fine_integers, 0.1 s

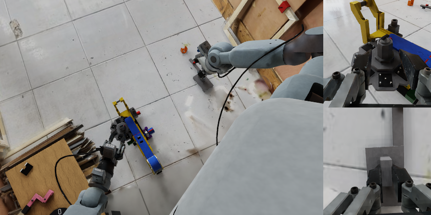R 296 -503 32, 17 -7 -98, -31 -95 1, 14. L 413 -53 113, 37 -86 -34, -92 -39 -1, 37. Camera 124 44 1181, 19 -26 -95, -80 -60 0
29640,-50331,3211,30517,-4902,2763,1393,41263,-5254,11269,17995,-11950,12690,3653

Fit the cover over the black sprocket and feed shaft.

29655,-50366,4035,30515,-4918,2759,0,41270,-5245,11254,17996,-11950,12690,3563
